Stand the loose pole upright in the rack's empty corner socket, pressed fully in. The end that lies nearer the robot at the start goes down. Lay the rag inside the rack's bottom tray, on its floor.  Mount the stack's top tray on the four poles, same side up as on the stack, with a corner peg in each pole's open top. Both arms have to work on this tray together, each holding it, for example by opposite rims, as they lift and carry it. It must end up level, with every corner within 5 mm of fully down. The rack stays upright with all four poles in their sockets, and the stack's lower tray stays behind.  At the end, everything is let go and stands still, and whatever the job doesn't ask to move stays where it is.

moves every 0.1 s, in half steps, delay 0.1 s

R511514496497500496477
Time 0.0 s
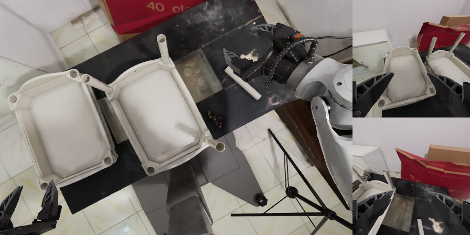C588 R537613299447554565577498564080e585569180 L409619208485559580598500518079e471553103

R520530492494498495477
R536556484487496490487
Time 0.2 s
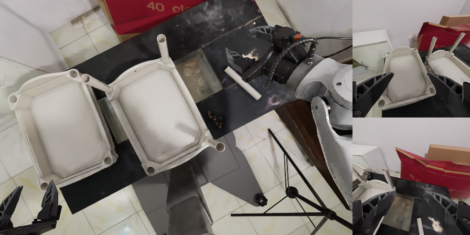C588 R538614298448556565577497564064e586569180 L409619208485559580598500518079e471553103

R550572479484496486500
R563590474482494482500
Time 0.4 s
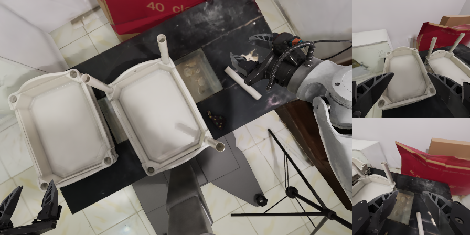C588 R542620297449561561576497565057e588568181 L409619208485559580598500518079e471553103

R569600471478494481500
R572604470478494481500
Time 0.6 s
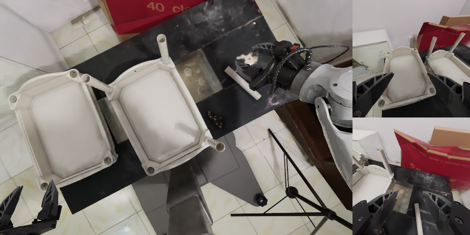C588 R548630294452568556574497567057e591567183 L409619208485559580598500518079e471553103

R569602471478494481500
R569604471478494481500
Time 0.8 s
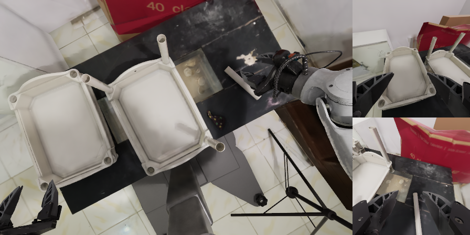C588 R556641291456575549572497569057e593566186 L409619208485559580598500518079e471553103

R569602471478494481500
R569602471478494481500
